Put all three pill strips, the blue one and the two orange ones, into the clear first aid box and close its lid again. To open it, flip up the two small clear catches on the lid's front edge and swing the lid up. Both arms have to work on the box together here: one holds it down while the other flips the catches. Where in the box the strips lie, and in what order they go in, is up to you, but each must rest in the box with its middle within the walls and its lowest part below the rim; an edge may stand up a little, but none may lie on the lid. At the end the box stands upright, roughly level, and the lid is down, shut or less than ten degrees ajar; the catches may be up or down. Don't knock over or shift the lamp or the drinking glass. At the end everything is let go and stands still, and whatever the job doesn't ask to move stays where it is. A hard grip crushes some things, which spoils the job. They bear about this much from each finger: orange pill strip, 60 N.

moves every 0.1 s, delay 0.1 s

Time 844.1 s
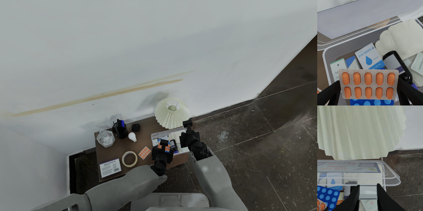C559 R535710330485571569598499522022e570649190 L508734317515565575598501480072e420641228 E500560

L511508498
L505508502
L503509503
L504508502
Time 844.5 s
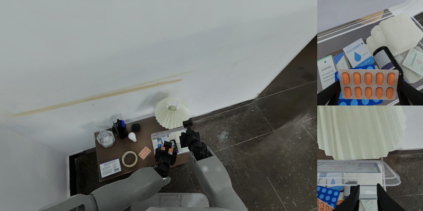C559 R535710330485571569598499522022e570649190 L511737315516565574598501478072e424643228 E500560

L505508502
L505507501e509505496
L504504501e506504495
L503502501
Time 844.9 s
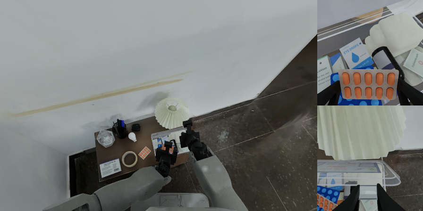C559 R535710330485571569598499522022e570649190 L512739317516564575598501479072e427644228 E500560

L502503497
L502503497
L502502498
L502502498
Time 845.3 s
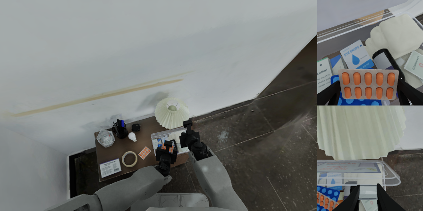C559 R535710330485571569598499522022e570649190 L512739317516564575598501479072e427644227 E500560

L501502498
L501502499
hold
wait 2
L500501500501500500514
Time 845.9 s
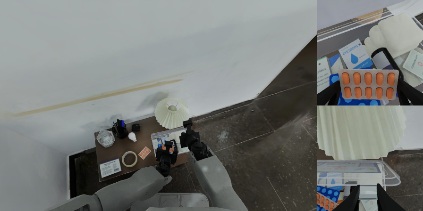C559 R535710330485571569598499522022e570649190 L513739317516564575598500479072e427644227 E500560

L500501500501500500514
L500502500500500500512
hold
hold
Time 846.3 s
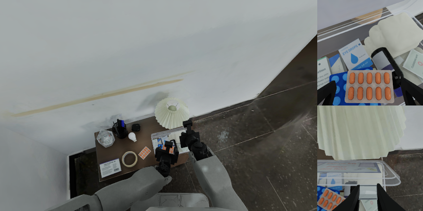C559 R535710330485571569598499522022e570649190 L513739317516564575598501478084e427644227 E500560

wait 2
L494492494
L489482488
L476485486498503501500
L460497488496504503500
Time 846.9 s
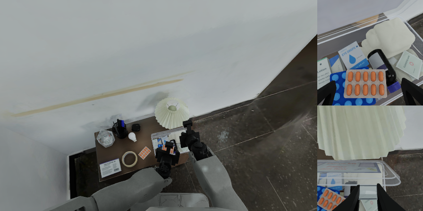C559 R535710330485571569598499522022e570649190 L513734314518564575597499477085e423643226 E500560

L452503491496504503500e464486489
L467502496498502502500e478492490
L471503493498502502500
L471503489496505502500
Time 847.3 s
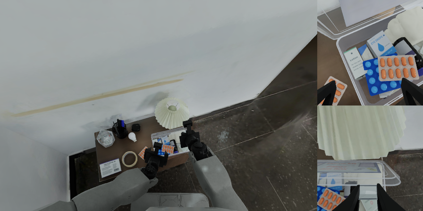C559 R535710330485571569598499522022e570649190 L498734312519567571596502473085e411638223 E500560

L464502489495506503500
L464503495497503504500
L469508501494506505494
L475511502490512505494
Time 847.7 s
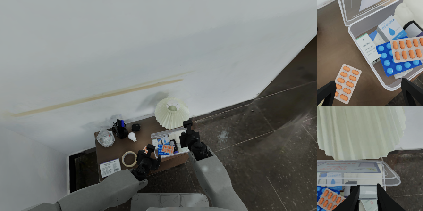C559 R535710330485571569598499522022e570649190 L487735307522573565594503466084e403633222 E500560

L476511507489514506489
L473509514491512507493
L478507513494507506500
L486506509495507504500
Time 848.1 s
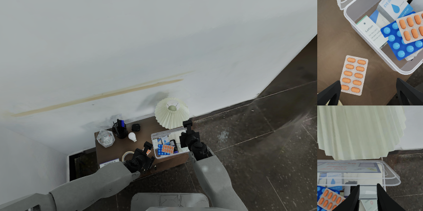C559 R535710330485571569598499522022e570649190 L481739309527583550586503450072e398629228 E500560

L490507506494508504500
L491508503494508504500
L490506508496506503500e500500508
L494502508498503502500e501501503
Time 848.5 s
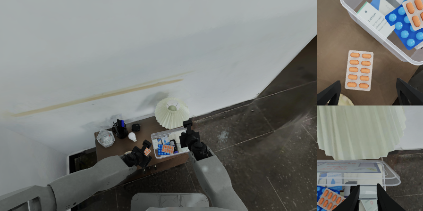C559 R535710330485571569598499522022e570649190 L478742308528588539580501440072e397627233 E500560

L495503507498502502500
L498505504496504502500
L499506505496506503500
L498504510497505503500
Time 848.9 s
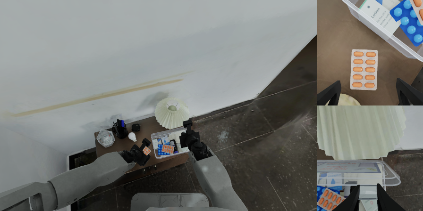C559 R535710330485571569598499522022e570649190 L476744310527590533577500436072e398627235 E500560

L499501509499503501500
L499500506
hold
L499502499
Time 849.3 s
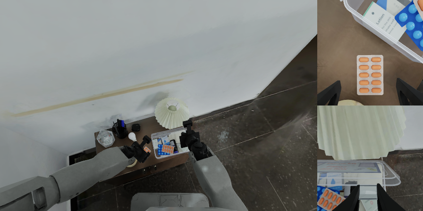C559 R535710330485571569598499522022e570649190 L476744313527591531575501434072e399626239 E500560

L499502499
L499502500
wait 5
L499510498500500500495
L500517497499499500495
L501519497
L504516497
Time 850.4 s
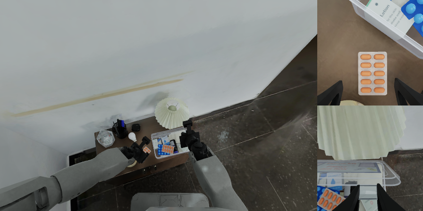C559 R535710330485571569598499522022e570649190 L474748313526591531575501434067e400627239 E500560

L504512499
L502510501
L501507501
L502506500
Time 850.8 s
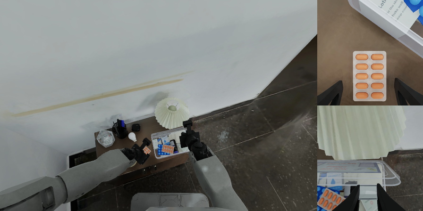C559 R535710330485571569598499522022e570649190 L475752312526592530575500434067e403629239 E500560

L502506501
L502506500
L502505500
L503504501
